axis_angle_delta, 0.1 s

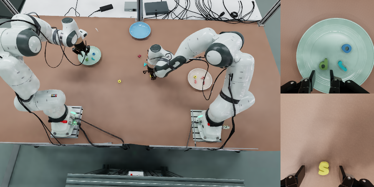R 360 -106 10, 0 1 -100, -93 -36 0, 70. L 503 449 77, -1 0 -100, 22 -98 0, 33. Camera -290 -19 1198, 38 0 -93, 2 -100 1

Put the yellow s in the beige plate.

right position: -0.3 -0.3 0.3; rotation: -0.86 0.32 0.39 0.3; gripper: 7.0
left position: 0.0 0.0 0.0; rotation: -0.44 -0.06 -0.90 0.1; gripper: 3.3
